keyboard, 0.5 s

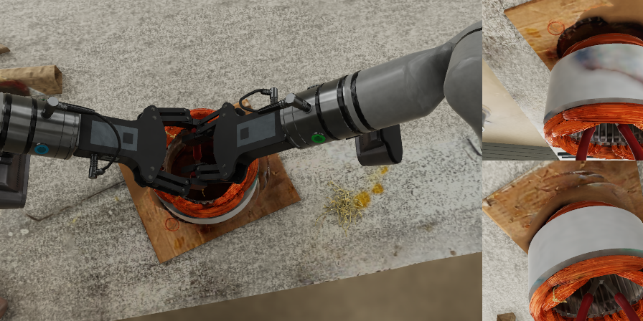R -53 631 156, -78 63 -8, 1 -11 -99, 32. L -55 630 156, 87 49 -4, -2 11 99, 65. Camera 777, 0 97 23, 100 0 0

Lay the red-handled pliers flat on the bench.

R> f4 z7 L> a1 f4 s1 x13
